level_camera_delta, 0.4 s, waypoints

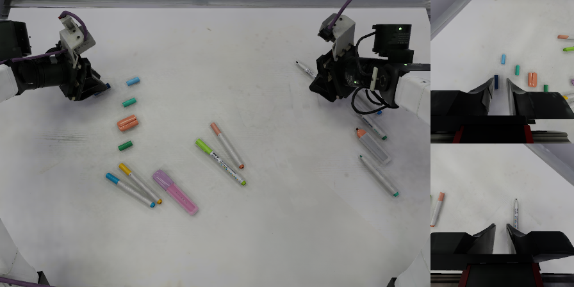R 223 727 473, -57 62 54, 71 4 71, 24. L -267 742 486, 71 53 46, 58 -6 -82, 33. Camera 802, -1 91 41, 100 1 0

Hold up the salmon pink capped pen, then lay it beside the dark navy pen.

R450490460504512499501 L550460450505527499501
